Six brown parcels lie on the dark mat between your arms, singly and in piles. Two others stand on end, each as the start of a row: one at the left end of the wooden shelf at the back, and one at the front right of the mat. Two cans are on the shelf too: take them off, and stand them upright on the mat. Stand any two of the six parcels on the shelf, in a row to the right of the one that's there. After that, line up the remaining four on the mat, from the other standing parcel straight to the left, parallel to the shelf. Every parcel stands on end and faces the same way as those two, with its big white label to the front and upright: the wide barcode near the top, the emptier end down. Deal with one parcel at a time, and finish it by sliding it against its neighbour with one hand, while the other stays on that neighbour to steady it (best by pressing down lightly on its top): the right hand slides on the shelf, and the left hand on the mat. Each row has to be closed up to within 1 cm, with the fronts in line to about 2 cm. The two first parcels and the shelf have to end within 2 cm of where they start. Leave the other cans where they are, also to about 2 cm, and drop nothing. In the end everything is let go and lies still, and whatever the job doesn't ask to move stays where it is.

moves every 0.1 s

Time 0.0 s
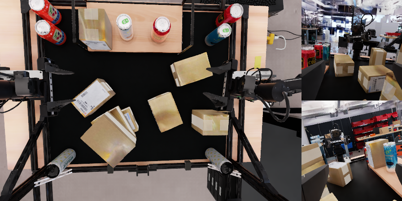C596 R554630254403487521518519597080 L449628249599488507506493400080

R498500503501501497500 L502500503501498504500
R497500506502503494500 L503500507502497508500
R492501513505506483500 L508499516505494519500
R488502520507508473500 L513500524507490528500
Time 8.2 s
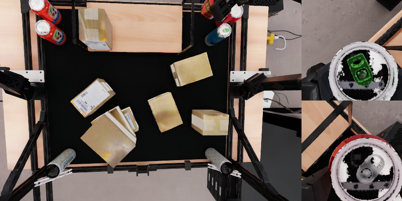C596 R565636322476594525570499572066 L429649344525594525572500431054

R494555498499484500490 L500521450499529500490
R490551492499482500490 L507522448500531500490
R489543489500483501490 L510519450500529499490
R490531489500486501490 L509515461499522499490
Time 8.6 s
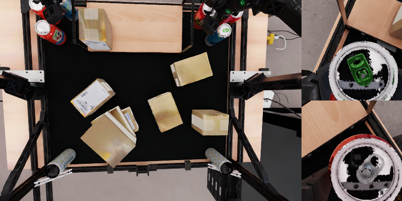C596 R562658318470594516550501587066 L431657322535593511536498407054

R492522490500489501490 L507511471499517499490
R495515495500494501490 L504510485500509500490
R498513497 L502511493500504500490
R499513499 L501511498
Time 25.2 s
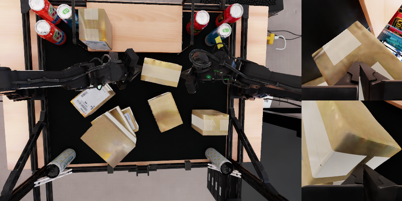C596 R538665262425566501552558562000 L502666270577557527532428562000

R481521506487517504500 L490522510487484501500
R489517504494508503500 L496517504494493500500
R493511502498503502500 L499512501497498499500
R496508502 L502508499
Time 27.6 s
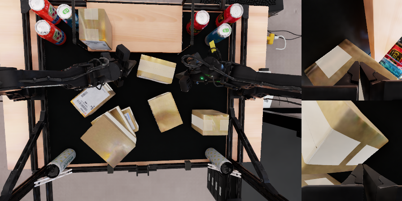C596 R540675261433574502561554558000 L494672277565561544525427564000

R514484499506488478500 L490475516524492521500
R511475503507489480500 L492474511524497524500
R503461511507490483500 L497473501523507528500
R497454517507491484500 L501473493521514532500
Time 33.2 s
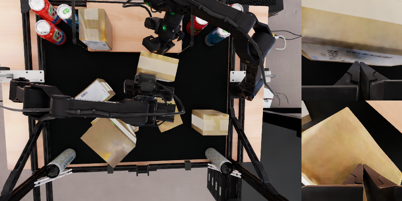C596 R517660279477576439571556543000 L512661257523579557597485482000

R489472508499492523500 L490473518519515517500
R484473514500490530500 L487474523523519524500
R482477517502489533500 L485479526524519527500
R480483519505488534500 L483483528523518531500
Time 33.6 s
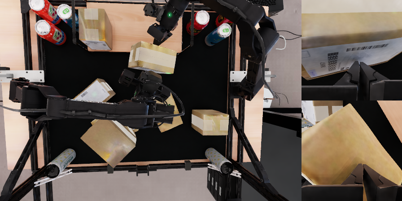C596 R511651286456563436537578551000 L507652264517567572586526456000

R479486521508488535500 L482487530521517533500
R479489522511488536500 L482490532517515535500
R478491522514488537500 L482492532515513536500
R479495522518488536500 L483494532511511536500
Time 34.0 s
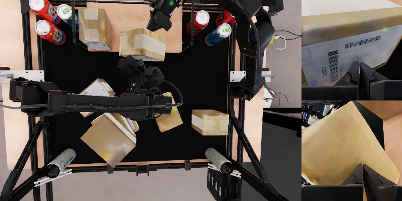C596 R503647297438547437488573567000 L500649275505556582550570449000

R479498522521488534500 L483497531508511535500
R481502519523487533500 L485502529504510534500
R482506518525487532500 L485505527502509533500
R486514512520489524500 L490511521500507525500
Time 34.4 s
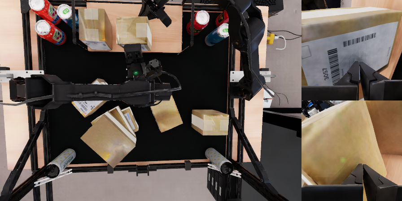C596 R496649306430537440450534579000 L495650285493553584506585447000

R490518508515492518500 L492518516499505519500
R494519501507496508500 L496518510500502509500
R497515497502498503500 L498515507
R498512496 L499511504
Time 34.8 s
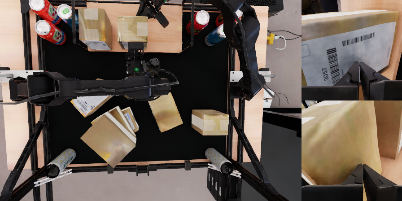C596 R494655308428535440443520580000 L493657287490553584494584446000

R498509496 L499509504
R499507495 L498506504
R499504495 L498502503
R499504494 L498501503
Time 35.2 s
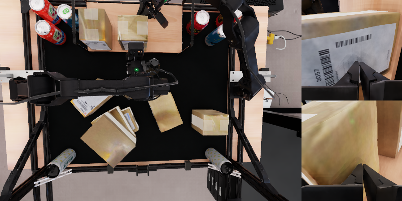C596 R494657309428534440443519580000 L493658287490553585494584447000

R499504495 L498501504
R499503495 L498501504
R499502495 L498500503
R499502495 L499501503
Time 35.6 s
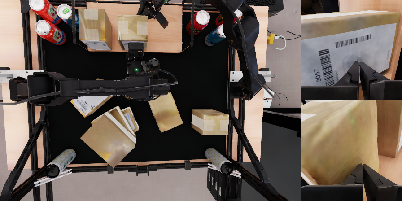C596 R494657309428534440443519580000 L493658287491553584494584447000

R498503494 L498501504
R498502495 L498500504
R500502501 L499501498
R501502508 L499501493
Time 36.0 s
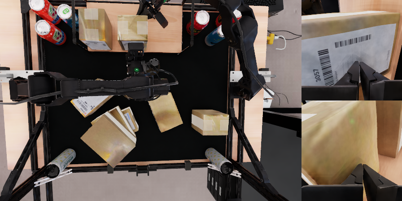C596 R494657309429534439442521579000 L493658287490552585495585447000

R504500512500501497500 L498498489499499500500
R507499516502504495500 L497494486497500500500
R517495520505510487500 L491480483492501497500
R524494522506515480500 L484468482489501495500
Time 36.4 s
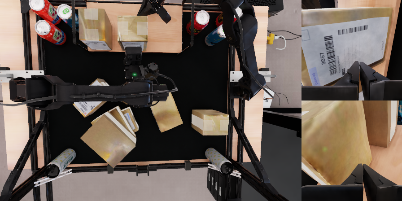C596 R497657313429542443448523582000 L492655282490556582496583444000

R532495516504518476514 L477460490489499492500
R535499509502519475509 L473459500491497491500
R533502497499517477525 L470466513494495492500
R529502489498515481518 L470472521497493493500
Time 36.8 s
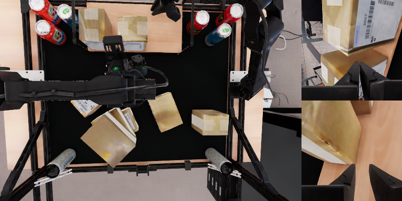C596 R512655317438569464482533593021 L481638282495567574510574434000

R520501478496512486519 L467481529500491495500
R513503472495511488509 L464486533501489496500
R500506467491509494505 L463498533501488498500
R490509465489508499500 L464506530500489500500
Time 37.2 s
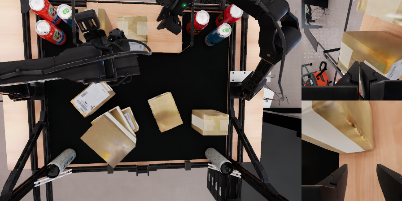C596 R515657305443575466500542591034 L466633295486566574523574437000

R485511471490505503500 L472511522499492502500
R486509478491503504500 L480513515498494502500
R492504490495501503500 L489515507499497502500
R497502496 L496517503
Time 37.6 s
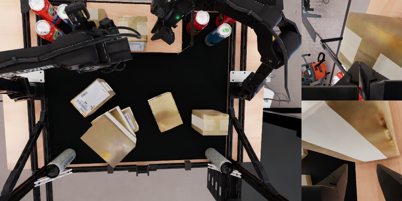C596 R511659298439569461502551586034 L459639300480567572526574438000

L499514500
L499512499
L499507499
L499504500
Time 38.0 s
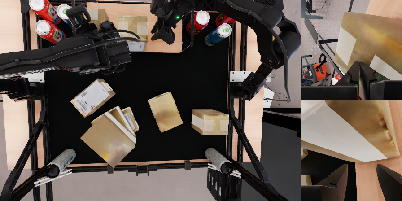C596 R510659298439569461502551586034 L459640300481565573526576440000

L499505499
L499504500
L499504500
L499504500
L499504499
L499504499
L499504500
R496499499 L499504499
R492500497 L499503499
R491500498 L499503500
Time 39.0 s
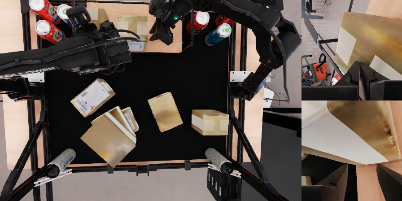C596 R509660297439569461502550586034 L459640300481565573526575440000

R490500499 L499503500
R487499501 L499503499
R484499501 L499503499
R482500501 L499504500
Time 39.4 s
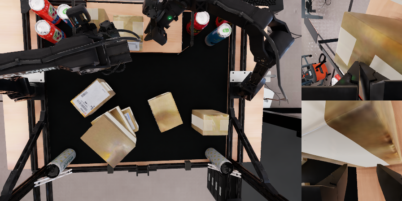C596 R503660297439569461502550586034 L459640300481565573526575440000

R482500502 L500503500
R485499501 L499504499
R490500501 L499503499
R493500501 L499503500
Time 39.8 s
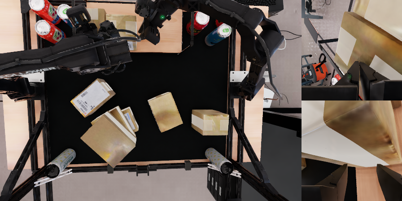C596 R498660298439569461502550586034 L459640300480565573526575440000

R494500501 L499503500
R497500500 L499503500
L499503499
L499503499
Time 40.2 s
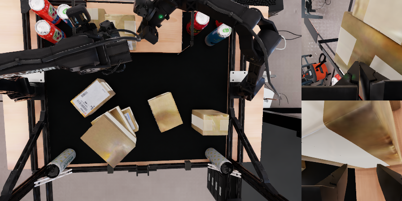C596 R497660298439569461502550586034 L459640300480565573526575440000

L500503499
L500504499
L499503499
L499503499
L500503499
L500504499
R505501500 L499496500
R511501500 L499489501
R513501497 L501487495498501500500
R512499495500500498500 L502487491499502499500
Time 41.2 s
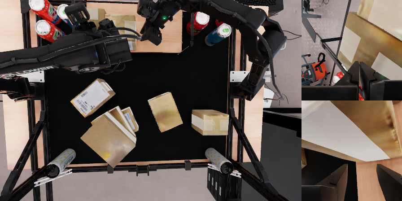C596 R500660297439569461503551586034 L459637299480567572525574438000

R512495483501500496500 L506486475499508498500
R513490474501500494500 L510482462498513496500
R510487465503499495500 L511476448497517493500
R507484462505498497500 L510475442496520492500
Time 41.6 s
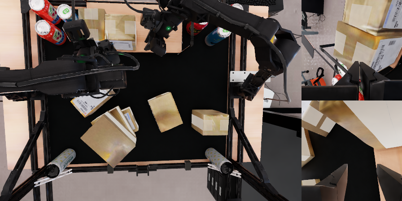C596 R504655285444574462504548588034 L464629282499570572518571432000

R500482460508495501500 L508474438496521491500
R495480460509493504500 L507475438496522490500
R490477459510492508486 L505478437496522490500
R488475458511492511486 L504481436495523490500
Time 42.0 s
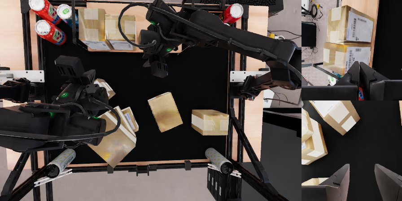C596 R503648271444575465494538592030 L467620260526571565507566425000

R487473458512491513479 L502485434496523490500
R487473457511491514487 L500489433497524491500
R488472458510492515485 L498495433498523492500
R489472458510493515492 L496498433500523492500
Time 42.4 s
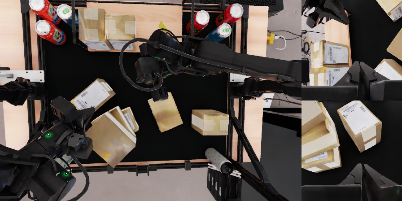C596 R496636251432567469474518595001 L468616229557568546487563424000

R491471458509494516500 L493501433501522491500
R492471458508494516500 L491501433502521490500
R494472460507494516500 L488502436502519490500
R496472462506495516500 L486502439501518489500
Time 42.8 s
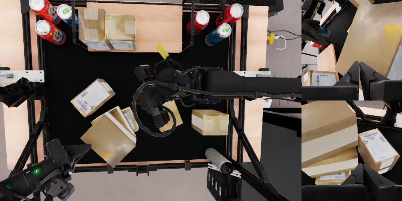C596 R493625234422554468463501593000 L464616202577557528475568431000

R498478469504497513500 L486502451500514490500
R499481475503498511500 L487500461500511491500
R500487485502499507500 L490500476500507494500
R500493491502499505500 L493501484500504497500
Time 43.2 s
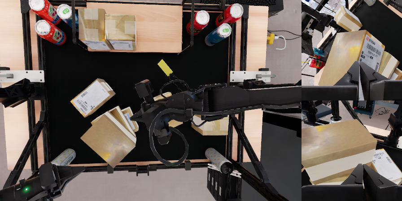C596 R493618224416544467460492591000 L460616188586548516473571435000

R500496497 L498500494
L499500498
hold
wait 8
R499507500502499500500 L501507500506502502500
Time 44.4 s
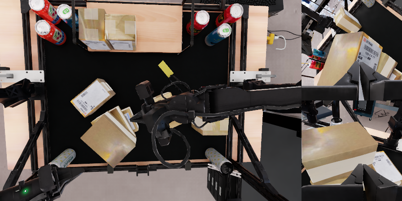C596 R492618224416543467460490591000 L459617187586548516472571436000

R497514501504498500500 L502514499511503503500
R495531500509496501500 L504530500522507508500
R492543500512494502500 L505542500530510512500
R490540492512492504500 L509540508531506511500
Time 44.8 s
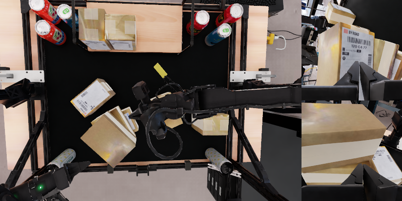C596 R490630224417545467455478586000 L461629188582552523457583464000

R488529485509491505500 L512532514526502508500
R489516483505493504500 L512517515516500504500
R490508486502496502500 L511508514508499501500
R490501488 L510501511
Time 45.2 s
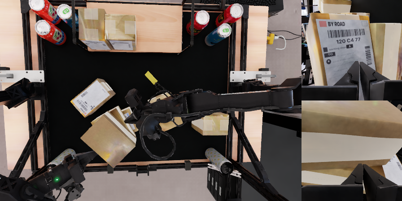C596 R486636218418543463448471580000 L465636193579551533453586481000

R490499489 L510500510
R494499492 L507500507
R498499495 L504499505
R499498496 L502498504
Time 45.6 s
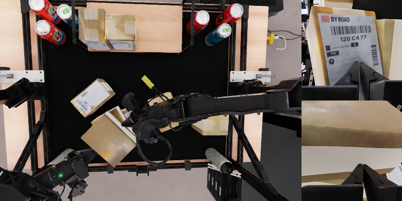C596 R484636216417543464449470581000 L467635196579551533453586481000

R499496495 L502498504
R500491498 L501492504
R501485500 L502486506
R504481510499500500500 L504481516499498499500
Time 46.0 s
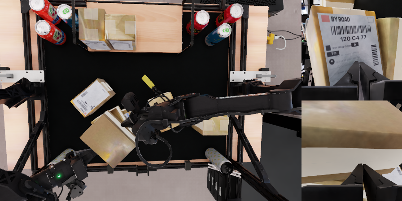C596 R484633217417544465450471581000 L468632197579552532452585480000

R506480520498501500500 L506481526498497499500
R506487518497501499500 L505487523497496499500
R504491511496501499500 L504493517497495498500
R502496503 L502497509498496499500
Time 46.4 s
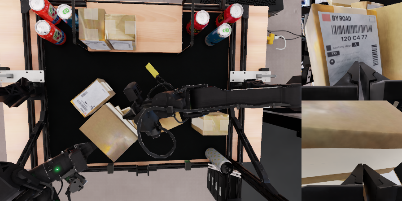C596 R486628224417544466452475584000 L469627205578552534454585475000

R501497499 L501499504
R500499496 L501499501
R500498497
R500498497 L501499502
R500499497 L501499502
R500498497 L501499502
R500499498 L501500502
R500499497 L501499502
R501498502498501499500 L502498507498497499500
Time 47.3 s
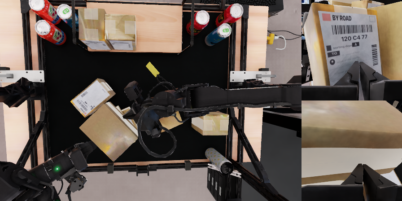C596 R486628224417544466452475584000 L469627205578553534454585474000

R503498506496503498500 L504497513496495498500
R508495517490508496500 L507496526490488495500
R512496526485511494500 L509496537485483493500
R516499533478516491500 L511498546478478491500
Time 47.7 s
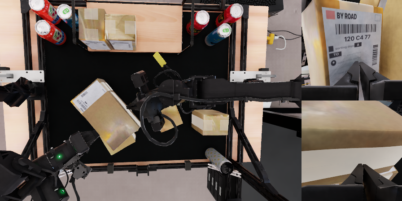C596 R490627234416546471464492593000 L472626216575554539466581453000

R519503535474518489500 L513502550475475489500
R521508535472520487500 L514507550473474488500
R521512533471520487500 L515511550472474487500
R521517530470520486500 L516516546470476487500
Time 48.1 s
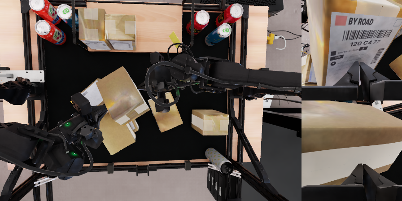C596 R499631249417552479496532595000 L477630235569558544502559419000

R521520528469520486500 L517520543469478487500
R519524522469520486500 L517525539468481489500
R519528519470520486500 L518527535468483490500
R517532514470520485500 L518531530468485492500
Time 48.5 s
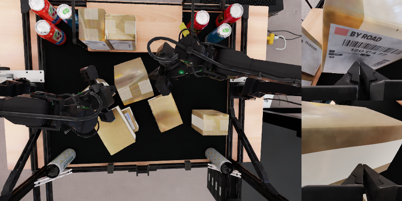C596 R507642258423560480533564569000 L483641251566566536533518407000

R516536511469520484500 L518534527468486494500
R513539506471518485500 L517538520470489497500
R510539503474517486500 L516539516473490499500
R506536501483511490500 L512535509482494500500
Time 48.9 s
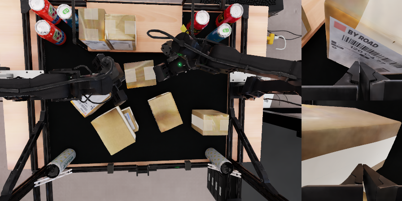C596 R514658261432569476562572530000 L487657259563575519549481415000

R501530499491506495500 L508530504490497500500
R499522499497501499500 L506521501497499499500
R498515500 L504515500
R498509500 L503508500
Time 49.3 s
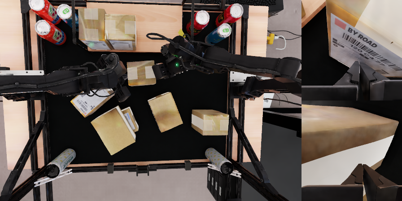C596 R515667261433570475566571524000 L488666260562577517551477417000

R497506500 L503506500
R497502500 L503502500
R497499499 L503499500
R497497499 L503498500
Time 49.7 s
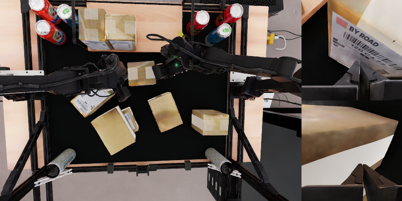C596 R515669261433570474566571524000 L488668260562577517551477417000

R497497499 L502498500
R498498500 L502499499
R497497500 L502499500
R497497499 L502498500
R497498499 L503498501
R503500499 L497500500
R509502499 L491502501
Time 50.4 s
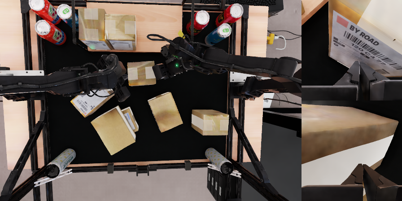C596 R515669260432569474565572525000 L488668260563576517551476417000

R512502495502496501500 L489500503
R512502493504492500500 L489496507501498500500
R516497485509480501500 L485489508502498502500
R522494478514470502500 L479485509503498504500
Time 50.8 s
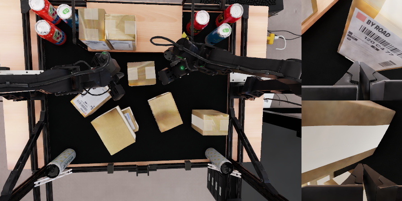C596 R521668256437570468557570542000 L482665262562576519553478418000

R518485480518465508500 L481482505505502503500
R512479485519465512500 L485481499507507502500
R502470494521467518500 L492479496508511501500
R496466499523468521500 L497477496509513500500
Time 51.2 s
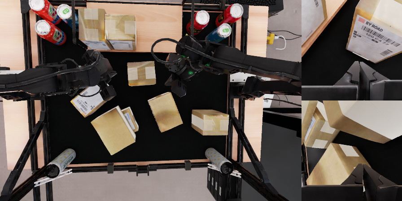C596 R525659251442569457514561578000 L477657262562576520545488411000

R495464507525470522500 L499476497511516499500
R497463513526472522500 L498475497513517499500
R503469518521482516500 L498476498513516499500
R508476521515490509500 L498477498512515499500
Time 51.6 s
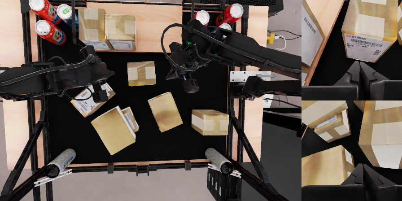C596 R524646257438566458473533591000 L477648261567572518523503403000

R509487516506498502500 L499484499508511499500
R508494510502501499500 L500490499505507499500
R505499503 L500496499502502500500
R502500502 L500498500
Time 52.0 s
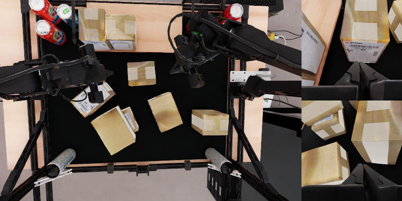C596 R527644261438568460474530592000 L476644261569571516515508401000

R499499500
hold
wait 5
R496503498503496501500 L501507499
R492505497507493503500 L502514499500501502500
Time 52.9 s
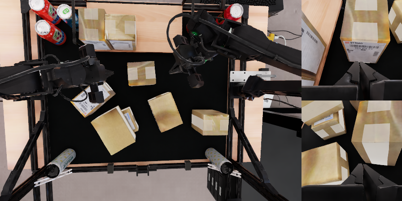C596 R526644261439568460470527592000 L477645261568571516515508401000

R494523495504495497500 L504530499499501504500
R498540494499499490500 L506540499499501505500
R492539502496502493500 L512535499499500503500
R483528511497503499500 L519522498498500499500
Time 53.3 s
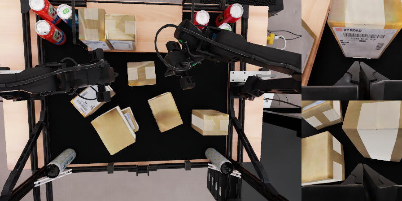C596 R523657260444572459471529591000 L480658261565574515514508401000

R482513511498503502500 L519510498
R485506507499502502500 L515504499
R486501502 L513501501
R486500500 L514500501
